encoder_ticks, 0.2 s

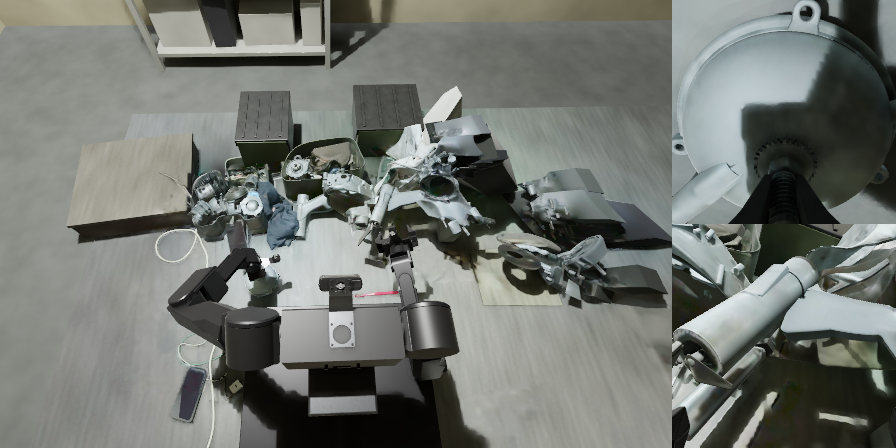R joints 3 11 5 -105 6 2 33, 447 -228 302, 93 -1 -36, 11 -95 30, 99. L joints 30 -41 -59 66 27 -41 -50, 368 310 97, 1 -1 -100, -94 -34 -1, 12. Camera -163 30 1514, 47 -3 -88, -4 -100 1
2085,2174,2105,852,2122,2069,2419,99,2393,1579,1377,2803,2354,1578,1478,12

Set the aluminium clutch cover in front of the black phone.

2085,2174,2105,852,2122,2069,2419,99,2402,1594,1360,2732,2316,1562,1536,0
